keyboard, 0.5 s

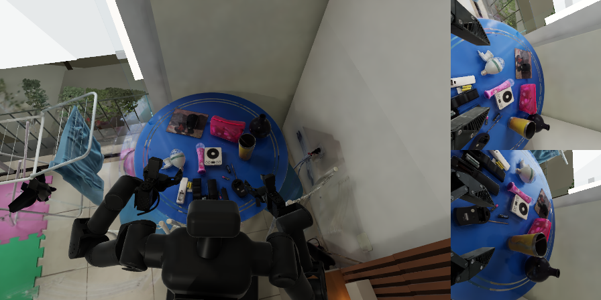R 169 1213 531, -34 55 76, 92 5 38, 80. L -220 1068 523, 18 57 80, 97 4 -25, 108. Camera 1389, 2 87 49, 100 -2 0

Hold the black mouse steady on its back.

R> a36 f92 s37 k11 q12 l2
